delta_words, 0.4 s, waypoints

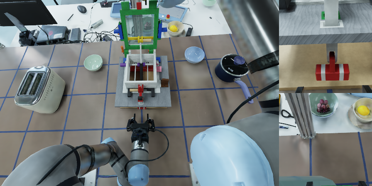R 36 340 575, 1 87 50, 100 0 -2, 53. L -30 705 183, 2 49 87, 100 0 -2, 66. Camera 795, -5 91 41, 100 6 0

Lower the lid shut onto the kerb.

R right 1 down 5 away 3 tipaway 0 close 1 L right 0 close 1
